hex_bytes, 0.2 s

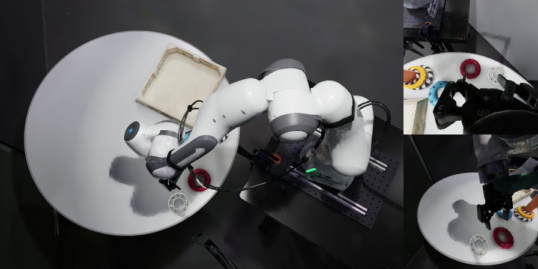R -61 1316 223, 45 85 -28, -50 -2 -86, 88. Camera 1419, 0 96 29, 100 0 0

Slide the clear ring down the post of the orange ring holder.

7828F78A77E28AA830012
